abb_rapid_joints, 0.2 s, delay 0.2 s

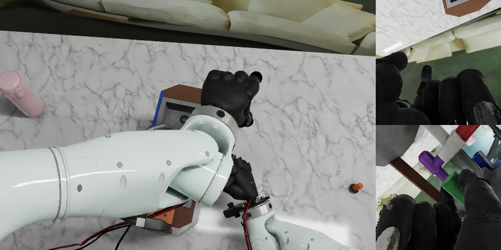R joints -39 -44 -23 -92 11 -17 -68, 412 -53 161, 12 98 17, -99 12 -1, 26, tips 15 -131 188, 12 -163 185, -10 -138 116, 11 -132 107, 20 -121 92. L joints -49 -85 34 -105 -68 45 14, 475 -111 421, 11 -54 -83, 99 11 6, 36, tips -7 132 193, -3 178 198, -10 135 108, 3 134 100, 19 124 93. Camera 168 -31 1122, 34 3 -94, 8 -100 0
T_ROB_R: MoveAbsJ [-38.7,-44.1,-23.2,-92.4,11.0,-17.2,-68.2], vmax, fine, tool0;
T_ROB_R: g_MoveTo 26.0;
T_ROB_R: Set_thumb [15.2,-130.6,187.6];
T_ROB_R: Set_index [11.8,-163.3,184.5];
T_ROB_R: Set_middle [-10.3,-138.0,115.9];
T_ROB_R: Set_ring [10.5,-132.5,107.2];
T_ROB_R: Set_little [20.1,-121.2,92.2];
T_ROB_L: MoveAbsJ [-49.2,-84.6,34.5,-105.1,-68.3,44.6,14.4], vmax, fine, tool0;
T_ROB_L: g_MoveTo 36.0;
T_ROB_L: Set_thumb [-7.1,132.1,193.1];
T_ROB_L: Set_index [-3.4,177.9,198.1];
T_ROB_L: Set_middle [-9.7,134.7,108.2];
T_ROB_L: Set_ring [3.0,134.0,100.4];
T_ROB_L: Set_little [19.4,123.8,92.5];

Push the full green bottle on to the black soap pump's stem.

T_ROB_R: g_MoveTo 0.2;
T_ROB_R: Set_thumb [15.2,-130.7,187.6];
T_ROB_R: Set_ring [10.4,-132.5,107.1];
T_ROB_L: MoveAbsJ [-54.4,-94.5,45.0,-118.1,-84.6,42.6,26.1], vmax, fine, tool0;
T_ROB_L: g_MoveTo 34.8;
T_ROB_L: Set_thumb [-7.1,131.6,193.3];
T_ROB_L: Set_index [-3.5,178.1,198.1];
